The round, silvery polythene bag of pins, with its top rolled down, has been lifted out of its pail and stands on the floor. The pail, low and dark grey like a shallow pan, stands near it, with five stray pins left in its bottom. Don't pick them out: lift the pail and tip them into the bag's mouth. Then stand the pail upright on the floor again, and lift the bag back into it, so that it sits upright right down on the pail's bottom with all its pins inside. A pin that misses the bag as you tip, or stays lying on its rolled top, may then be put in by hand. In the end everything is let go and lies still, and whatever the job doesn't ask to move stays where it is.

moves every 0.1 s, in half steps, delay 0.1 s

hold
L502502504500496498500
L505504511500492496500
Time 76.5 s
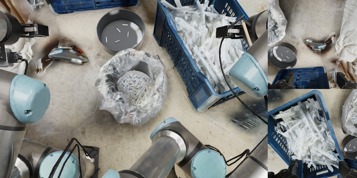C571 R573644342499589546400498501088 L423640343501588547400501499087

L508506519501488492500
L511510527499482490500
L514514536500476486500
L517518542500472482500
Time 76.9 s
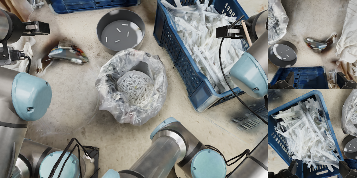C571 R573644342499589546400498501088 L424641346501588547400505493087

L521522549500466478500
L524526555499460476500
L527530561499456472500
L529534568499450470500
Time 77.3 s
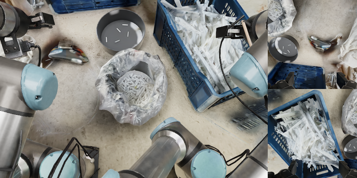C571 R573644342499589546400498501088 L426643352502588547403514478087

L532538574500446468500
L534542578498444466500
L535548580498440464500
L537552583496438459500
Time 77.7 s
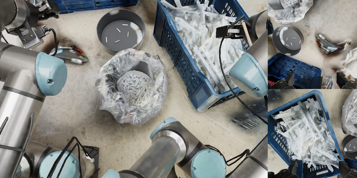C571 R573644342499589546400498501088 L430648360503588548413526457087

L539558585497434457500
L539562587497432457500
L539566587497428455500
L539570587495426455500
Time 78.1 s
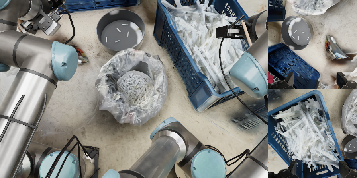C571 R573644342499589546400498501088 L435655371506588548434539436087

L541574587495424453500
L541578587495424451500
L541582585493422451500
L541586583493422451500
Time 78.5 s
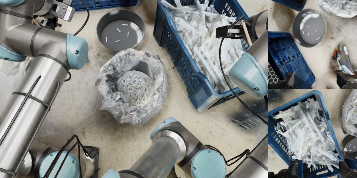C571 R573644342499589546400498501088 L439664381508587548466548419087

L540590579491422451500
L540592577491422451500
L538594573491422451500
L537596568491422451500
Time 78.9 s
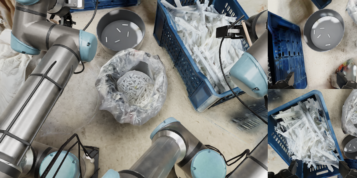C571 R573644342499589546400498501088 L444674391510587548505548412087

L535598566491422451500
L533598562491424451500
L532598558489424451500
L531598552489426453500
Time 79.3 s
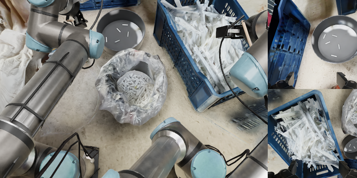C571 R573644342499589546400498501088 L448686399512587548542540418087

L529596547489428453500
L527596543489430455500
L526592539489434456500
L524590535490436459500
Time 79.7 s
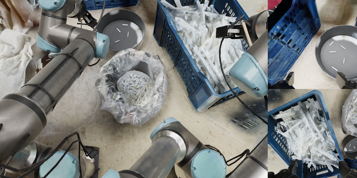C571 R573644342499589546400498501088 L451697404514586549571525434087

L521586530490440461500
L519582526490444463500
L517578524490446465500
L516574520490450467500
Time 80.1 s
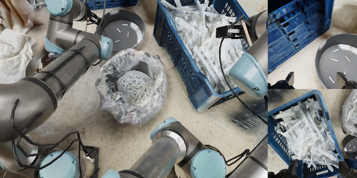C571 R573644342499589546400498501088 L454707408516586549588510453087

L514568518491454471500
L513562513491458473500
L511554511492464477500
L511546509494470479500
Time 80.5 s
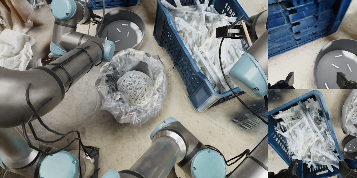C571 R573644342499589546400498501088 L455715410517586549596497471087

L509540507496474483500
L508532505495480487500
L506522503497486490500
L504514502499490494500
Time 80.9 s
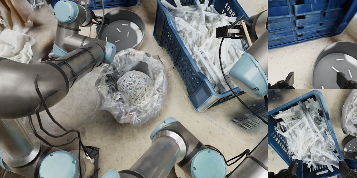C571 R573644342499589546400498501088 L456719411518585549598490481087

L502508500498494496500
L502506500
L502504500
hold
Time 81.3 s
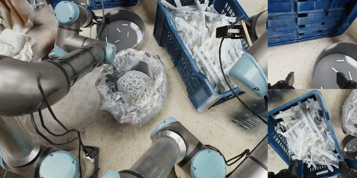C571 R573644342499589546400498501088 L456720411518585549598489483087

hold
hold
hold
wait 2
L498508500500502500462
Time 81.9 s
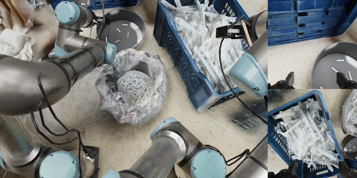C571 R573644342499589546400498501088 L457721411518585549598488483087

L498518500500502500462
L498528500500502500460
L496536500
L494540499500500500460
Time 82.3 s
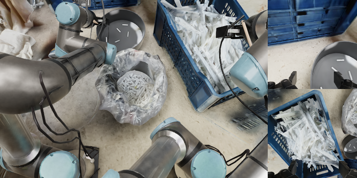C571 R573644342499589546400498501088 L457723411519585549598488483063

L494542499500500500474
L494542497500500500483
L494542497500500500484
L494542497500500500483
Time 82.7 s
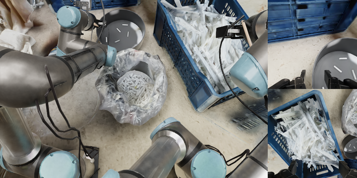C571 R573644342499589546400498501088 L457728411519585549598488482038

L494542497500498500488
L496532498500498502465
L496522498500498502468
L496514500500500502471
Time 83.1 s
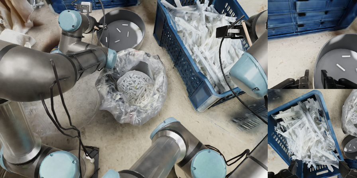C571 R573644342499589546400498501088 L456732411519585549598488483026

L498508500500500500474
L498504500500500500483
L498502498500500500493
L498502498500500500493
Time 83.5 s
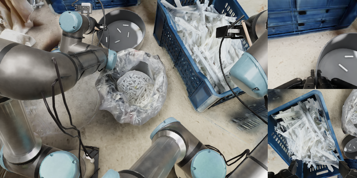C571 R573644342499589546400498501088 L456732411519585549598489483006

L498502498500500500493
hold
hold
hold
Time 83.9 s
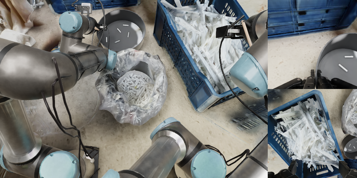C571 R573644342499589546400498501088 L456732411519585550598489483006

hold
L497494494494490503493
L495484491491480507493
L496468483485466508493
L494452479483454512493
L497434475481446512493
L499420470479442512493
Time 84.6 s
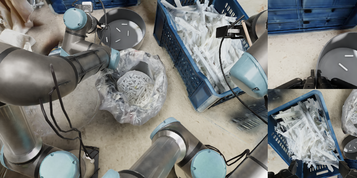C571 R573644342499589546400498501088 L456730409508589545600492498006

L502408462479438510493
L507398456479438510494
L511390451479436508494
L514386447479436506494
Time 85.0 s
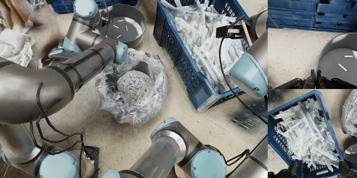C571 R573644342499589546400498501088 L456720404493593536597498524006

L513410457485452504494
L509434471490468503494
L504458482496482502494
L503476492498490500494
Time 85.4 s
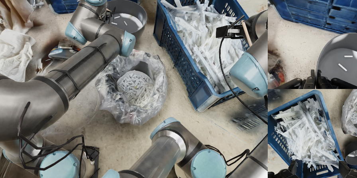C571 R573644342499589546400498501088 L457710400485595528591502542006

L500484496
L500488500
L500492500
L500494500
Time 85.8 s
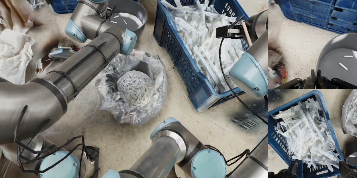C571 R573644342499589546400498501088 L457709399485595527590502544006

hold
hold
hold
hold
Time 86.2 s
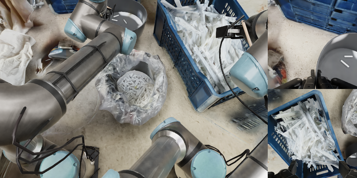C571 R573644342499589546400498501088 L457708399485595528590501545006

hold
hold
hold
hold
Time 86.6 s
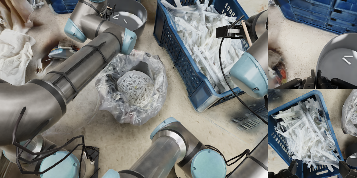C571 R573644342499589546400498501088 L458708399485595528590501544006

hold
hold
hold
hold
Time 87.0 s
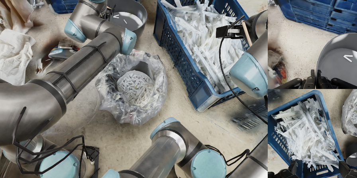C571 R573644342499589546400498501088 L458708399485595528590501544006

hold
hold
hold
hold
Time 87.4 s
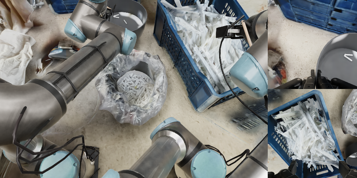C571 R573644342499589546400498501088 L458708399485595528590501544006

hold
hold
hold
hold
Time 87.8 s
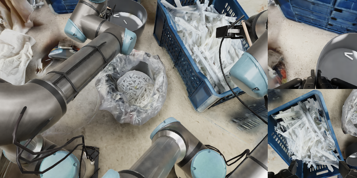C571 R573644342499589546400498501088 L458708399485595528590501544006

hold
hold
hold
hold
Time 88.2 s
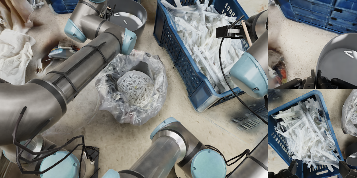C571 R573644342499589546400498501088 L457708399485595528590501544006

hold
hold
hold
hold
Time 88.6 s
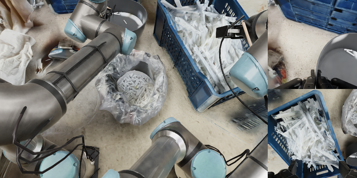C571 R573644342499589546400498501088 L458708399485595528590501544006

hold
hold
hold
hold
